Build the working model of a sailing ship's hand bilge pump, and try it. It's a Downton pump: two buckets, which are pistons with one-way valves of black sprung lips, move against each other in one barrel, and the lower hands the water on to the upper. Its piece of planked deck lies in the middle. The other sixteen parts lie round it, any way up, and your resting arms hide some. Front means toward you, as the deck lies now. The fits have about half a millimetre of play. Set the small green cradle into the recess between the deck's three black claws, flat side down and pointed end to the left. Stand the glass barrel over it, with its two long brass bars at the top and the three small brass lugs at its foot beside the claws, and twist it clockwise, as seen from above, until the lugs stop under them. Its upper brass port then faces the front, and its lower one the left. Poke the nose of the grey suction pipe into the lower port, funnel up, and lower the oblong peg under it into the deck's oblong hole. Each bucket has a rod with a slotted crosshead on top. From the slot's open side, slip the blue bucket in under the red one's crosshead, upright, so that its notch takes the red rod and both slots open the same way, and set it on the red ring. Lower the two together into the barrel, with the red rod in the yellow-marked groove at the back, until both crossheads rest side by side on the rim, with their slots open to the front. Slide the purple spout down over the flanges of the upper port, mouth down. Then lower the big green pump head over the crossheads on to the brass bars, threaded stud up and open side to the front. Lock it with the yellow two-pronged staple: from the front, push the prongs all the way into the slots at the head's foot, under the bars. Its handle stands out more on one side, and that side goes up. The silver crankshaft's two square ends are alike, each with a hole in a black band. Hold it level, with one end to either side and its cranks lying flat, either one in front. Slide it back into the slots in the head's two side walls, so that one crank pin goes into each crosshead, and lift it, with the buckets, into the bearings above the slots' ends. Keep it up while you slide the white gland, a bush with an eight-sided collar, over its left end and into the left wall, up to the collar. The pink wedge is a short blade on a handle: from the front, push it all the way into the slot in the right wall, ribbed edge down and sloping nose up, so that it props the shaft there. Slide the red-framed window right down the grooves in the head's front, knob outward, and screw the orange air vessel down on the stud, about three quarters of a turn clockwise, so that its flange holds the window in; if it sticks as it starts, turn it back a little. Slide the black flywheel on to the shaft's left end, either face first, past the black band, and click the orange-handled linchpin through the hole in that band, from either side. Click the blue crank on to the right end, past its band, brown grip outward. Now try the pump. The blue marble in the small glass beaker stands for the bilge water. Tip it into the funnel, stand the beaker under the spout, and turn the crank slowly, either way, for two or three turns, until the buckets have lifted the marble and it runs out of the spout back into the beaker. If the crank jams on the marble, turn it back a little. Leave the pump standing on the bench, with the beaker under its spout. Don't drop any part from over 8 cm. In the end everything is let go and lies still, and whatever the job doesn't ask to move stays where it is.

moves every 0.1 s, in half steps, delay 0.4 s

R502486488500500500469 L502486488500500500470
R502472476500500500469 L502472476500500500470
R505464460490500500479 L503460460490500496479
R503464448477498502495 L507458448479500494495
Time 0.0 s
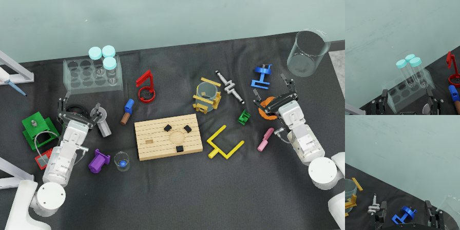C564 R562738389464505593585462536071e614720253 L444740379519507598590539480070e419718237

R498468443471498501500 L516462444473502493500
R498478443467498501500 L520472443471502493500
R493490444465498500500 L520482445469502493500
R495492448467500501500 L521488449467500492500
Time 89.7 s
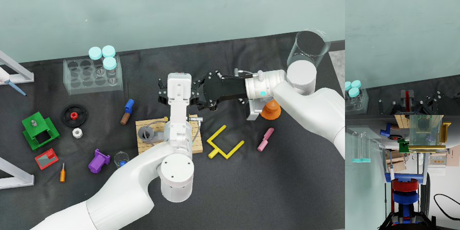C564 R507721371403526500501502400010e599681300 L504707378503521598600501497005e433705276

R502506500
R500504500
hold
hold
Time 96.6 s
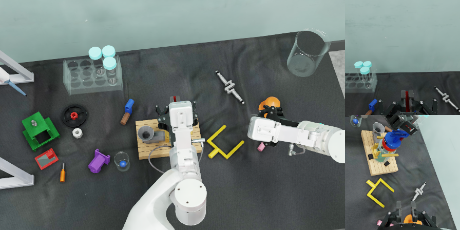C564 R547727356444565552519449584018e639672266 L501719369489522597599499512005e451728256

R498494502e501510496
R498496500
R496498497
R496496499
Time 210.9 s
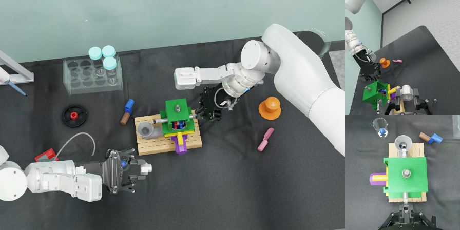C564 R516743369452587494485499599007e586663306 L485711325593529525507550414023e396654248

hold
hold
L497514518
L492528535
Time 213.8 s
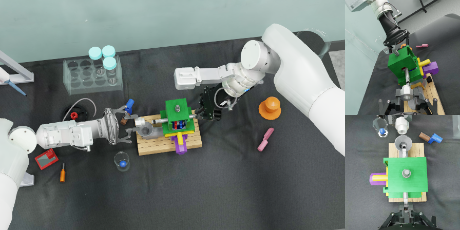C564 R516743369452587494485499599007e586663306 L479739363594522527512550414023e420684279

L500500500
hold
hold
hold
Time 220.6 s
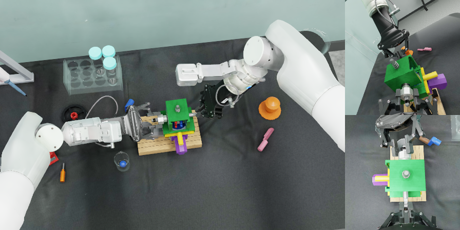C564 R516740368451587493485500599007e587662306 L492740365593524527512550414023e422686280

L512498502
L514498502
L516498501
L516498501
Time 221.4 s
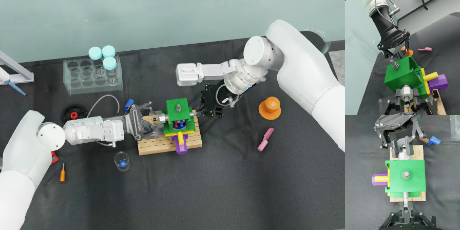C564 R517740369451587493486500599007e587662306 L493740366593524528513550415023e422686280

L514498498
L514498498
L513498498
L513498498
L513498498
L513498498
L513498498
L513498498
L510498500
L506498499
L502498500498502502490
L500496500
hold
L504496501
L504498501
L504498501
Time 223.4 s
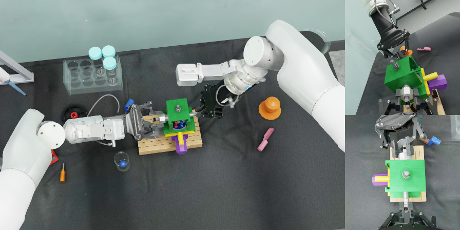C564 R517740368451587493486500599007e587662306 L493740366593525527511549414023e422685280

L506496501
L506496501
L506498499
L506498499
L506498499
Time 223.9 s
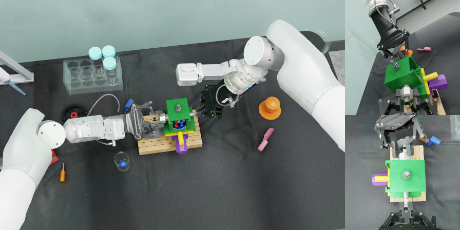C564 R517740368451587493486500599007e587662306 L493740366593526527511549414023e422685281

L506500499
L506500501
L508498501
L512498502
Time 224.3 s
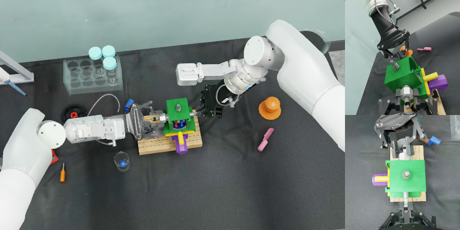C564 R517740368451587493486500599007e587662306 L493740366593526527511550414023e422685281

L516498503
L516500501
L514500500
L513500498
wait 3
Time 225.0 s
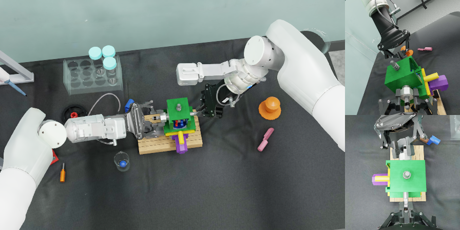C564 R517740368451587493485500599007e587662306 L495740366593525527511550414023e423685281

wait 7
R498500500500502500516 L504500499500500500514
R498500500500502500516 L504500499500500500509
R500500502502500500513 L502500498500500500508
R510500512 L494504501
R510500510 L494504499
R507500505 L496504499
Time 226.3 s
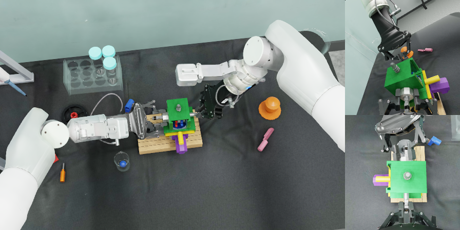C564 R515740367450586492485501599019e587662306 L496739366593525527512550414032e423685281

R506500503 L498502500
R512484502 L481496495
R522466504 L463490490
R527452507498506498500 L449486487498498500500
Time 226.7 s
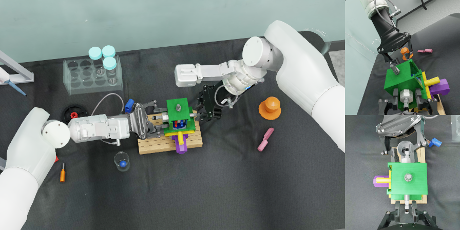C564 R516740368450587493486500599022e587662306 L496740366593525527512550414032e422685281

R528450505498510498500 L451482488498496502500
R526458500497520495500 L452482486489488504500
R529468497493532491500 L452484484478478508500
R526478492493534491500 L459486479476476508500
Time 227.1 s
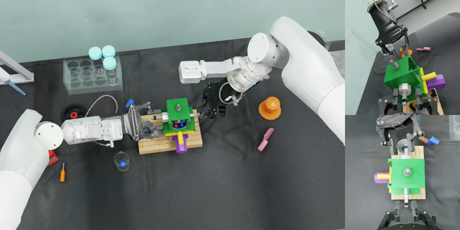C564 R520735369451587494487500599022e590659306 L490739364593526527512549413032e418683278

R524484490495534491500 L468482476478476508500
R523492486495536493500 L475486478479474506500
R521494483495536493500 L477486478479474506500
R523500482495536493500 L480488476479472505500
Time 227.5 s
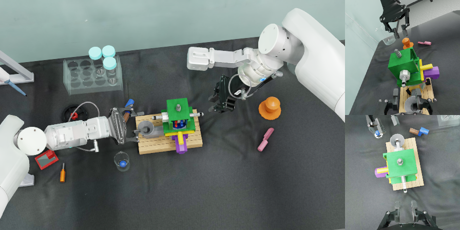C564 R525729369456590499508504600022e597654303 L480737361587534536522538410032e409677270

R521502481495534495500 L481486479481472505500
R522506479496534497500 L484490477481472505500
R520512479497536495500 L484488477481470503500
R520514477494536497500e529522485 L486490477483470503500
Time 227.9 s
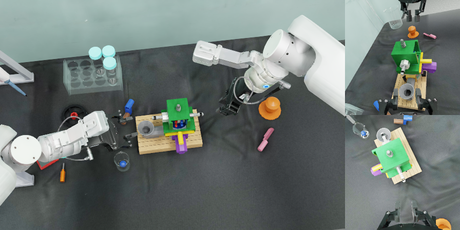C564 R530728366463592508535506594022e604653301 L475735358576545546539525411032e401670261

R519516475496536499500e527518486 L486490477483470503500
R524516480499536496500 L488488478486470502500
R522518477498536498500 L485486479488468500500
R520520477498536500500 L486488477488468500500
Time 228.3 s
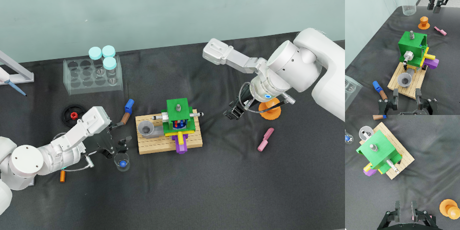C564 R535729363468594515559507581022e610657298 L470735353563555554557514419032e397666253

R522520477498536500500e519482485 L486488477487468502500
R522520479500536498500e516478487 L486488477488468500500
R527514484503536496500 L486486477490468500500
R523516482504536501500 L480488474492466501500
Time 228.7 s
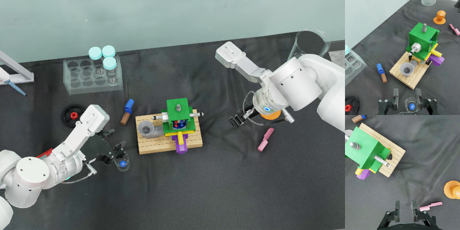C564 R539732360475594523579506561022e615659295 L467734349549562561575506434032e395664247

R522520479504536501500 L480486472492468501500
R520524477502536502500 L477488470494470499500
R518526477502536502500 L474486471496472499500
R520526479504536503500e516538487 L485490483498484500500
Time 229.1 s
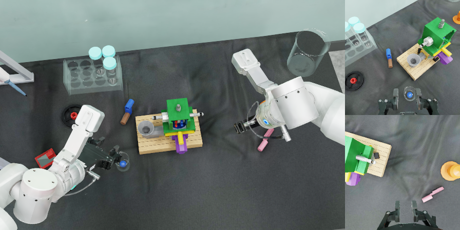C564 R544736357483594530593505538022e618658292 L462732344532568566589502455032e394663242

R520526477503536505500e516544487 L499492496
R518532477503536507500 L502494502
R518532479505536507500 L502496502
R517530481505536505500 L500496502
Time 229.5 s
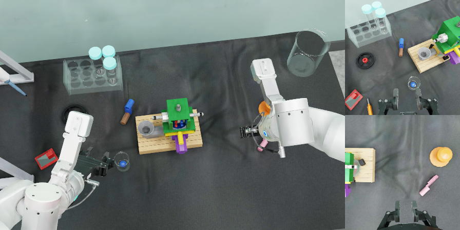C564 R548739355491592538599505512022e621661290 L458731339520571567596500472032e393663239

R519532481505536505500 L502496502
R517532483507534507500e506540489
R517534483507534507500e504544489
R515540484507536509500
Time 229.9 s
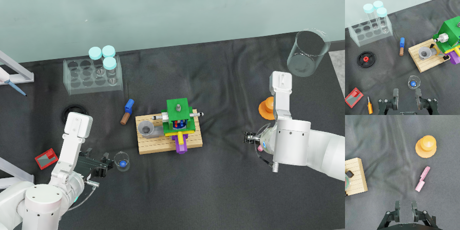C564 R552744352498590544598510484022e624667288 L458731339520571568596500472032e393663238

R514540488509534510500
R509540493509530508500
R509540497507526507500
R504532499505520507500
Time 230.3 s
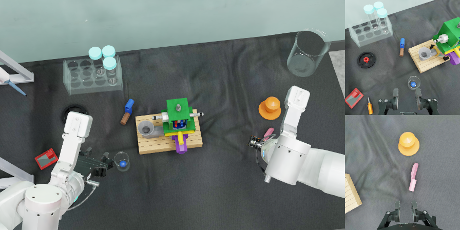C564 R557749351505587550590518460022e624673287 L458731339520571568596500472032e393663238

R502526500503512505500
R499520504
R499518504500504500500
R499516504
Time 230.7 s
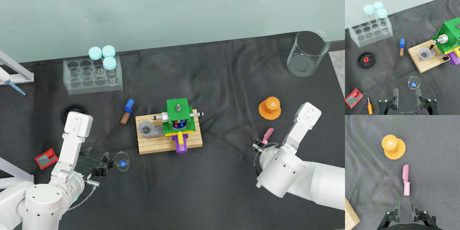C564 R559755351511583554579525445022e623678287 L458731339520571568596500472032e393663239

R499518504500504502500
R499518506
R498512502
R496506499
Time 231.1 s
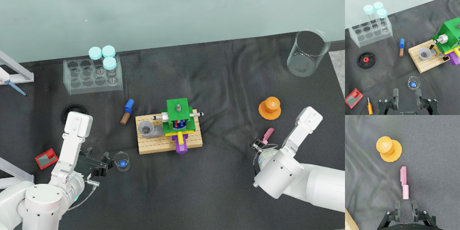C564 R560758352512583554577527442022e621680287 L458731339520571568596500472032e393663239

R496504497
R496504497
R496502497
R496502497
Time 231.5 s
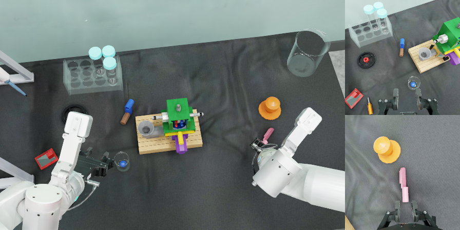C564 R560760354512583555576527441022e621681287 L458731339520571568596500472032e393663239

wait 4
R503512507502500500500
R506520513502498498500
R510518510
R507516509
R504516511
R505516509
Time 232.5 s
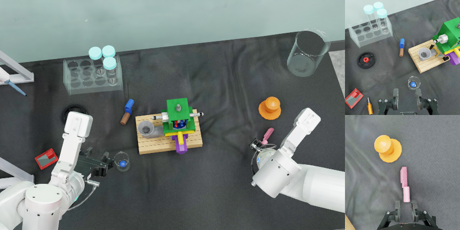C564 R560762355512583555577528442022e620682287 L458731339520571568596500472032e393663239

R503510505
R503510505e499516494
R503512507e499518494
R505516505
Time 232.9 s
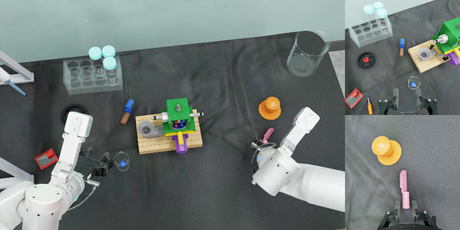C564 R561765357512582555577528442022e620683287 L458731339520571568596500472032e393663239

R503512507
R501506504
hold
hold
